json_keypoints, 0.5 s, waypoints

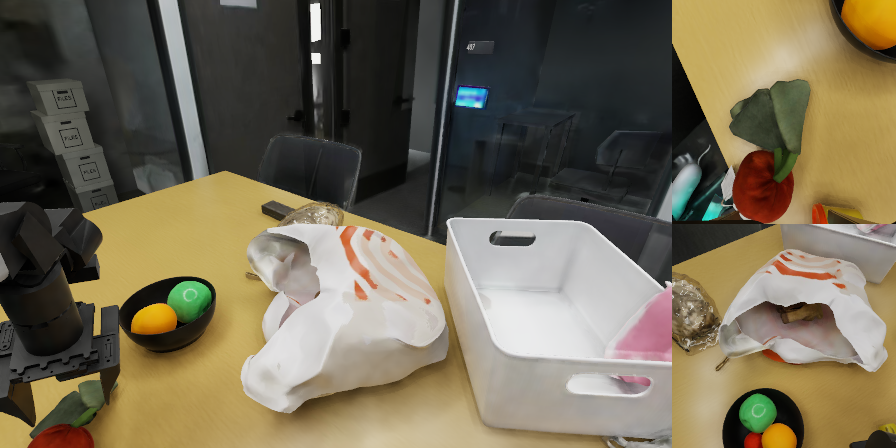R 141 125 106, 3 27 -96, 86 -50 -11, 74. Camera 72 -319 510, 74 49 -46, 54 -84 -2
{"arm": {"points": [137.3, 92.5, 221.8, 101.2, 148.5, 111.5, 181.6, 101.0, 101.1]}}

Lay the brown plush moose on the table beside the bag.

{"arm": {"points": [210.4, 42.9, 234.5, 221.2, 107.8, 123.8, 265.5, 25.0, 119.4]}}
